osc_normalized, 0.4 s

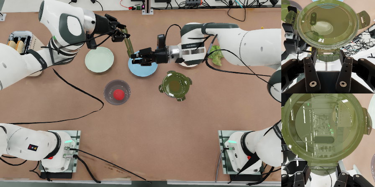R 402 80 288, -10 99 -2, -1 -2 -100, 54. L 495 108 386, 27 -71 -65, 93 36 0, 53. Camera -31 20 1041, 32 3 -95, 0 -100 -3

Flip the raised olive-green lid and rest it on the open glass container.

[0.002, -0.003, 0.001, 0.000, 0.000, 0.000, 0.69, 0.000, 0.000, 0.003, 0.000, 0.000, 0.000, -0.77]
